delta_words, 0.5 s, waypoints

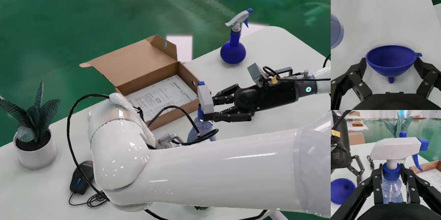R 101 890 863, -97 16 -19, -20 -2 98, 36. L 86 1025 704, 47 86 19, 35 2 -94, 94. Camera 1050, 0 72 70, 100 0 0

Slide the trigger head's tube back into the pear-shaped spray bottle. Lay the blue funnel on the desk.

R left 4 down 3 near 2 tipleft 1 open 14 L up 21 near 2 tipaway 0 open 1
